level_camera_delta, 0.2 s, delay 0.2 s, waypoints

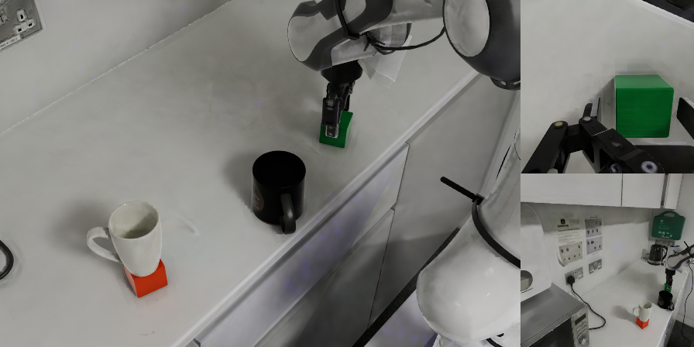R 146 800 910, 3 100 -1, -34 0 -94, 76. Camera 839, 0 72 70, 100 0 0

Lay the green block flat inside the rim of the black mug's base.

R499506498501498503445
